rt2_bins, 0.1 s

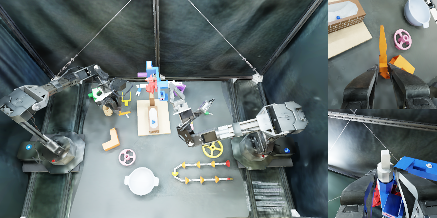R 155 -53 386, 87 31 37, 38 3 -92, 24. L 162 186 149, -59 -42 -69, -80 42 43, 12. Camera -251 -6 1043, 43 -2 -90, -2 -100 2

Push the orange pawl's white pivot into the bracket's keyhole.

0 128 128 128 128 128 128 179 127 126 131 133 135 141 255
